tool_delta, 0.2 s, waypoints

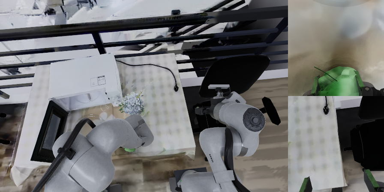R 299 778 305, -5 89 46, 99 0 10, 87. L -182 1120 232, -18 98 12, 9 -11 99, 57. Camera 1167, -2 90 44, 100 2 0

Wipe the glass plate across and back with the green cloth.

L504499501500501500461
